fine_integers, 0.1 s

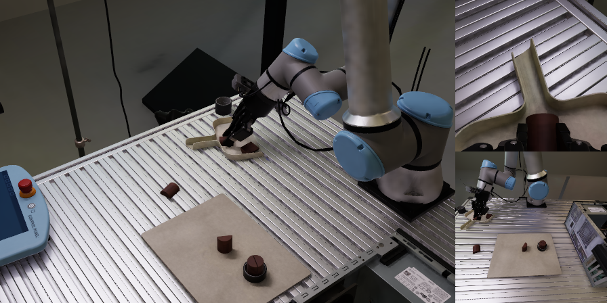R 222 -401 19, 45 -34 -83, -60 -80 0, 26. Camera 931 535 891, -47 -63 -62, -80 60 0
22178,-40056,1892,26884,-9032,8258,2554

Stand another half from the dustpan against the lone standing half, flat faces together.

22231,-39972,2677,26887,-9092,8201,2
